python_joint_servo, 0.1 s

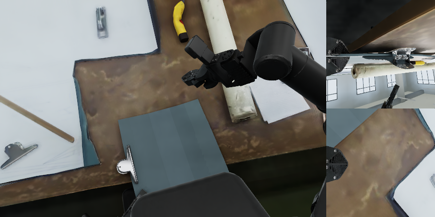R joints -57 -52 47 -115 -88 76 -14, 469 -118 154, 33 41 -85, 76 -65 -1, 0. L joints 67 23 0 -116 70 17 -44, 105 105 23, 70 -70 -15, 2 -18 98, 4. Camera 153 23 859, 29 -5 -95, -17 -98 0
right.servo_j([-0.995, -0.901, 0.828, -2.001, -1.530, 1.327, -0.247])
right.gripper.move(0.000)
left.servo_j([1.166, 0.401, -0.003, -2.026, 1.230, 0.300, -0.772])
left.gripper.move(0.004)

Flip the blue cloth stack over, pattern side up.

right.servo_j([-1.025, -1.007, 0.873, -2.008, -1.417, 1.258, -0.079])
left.servo_j([1.257, 0.407, 0.037, -2.173, 1.195, 0.283, -0.647])
left.gripper.move(0.000)
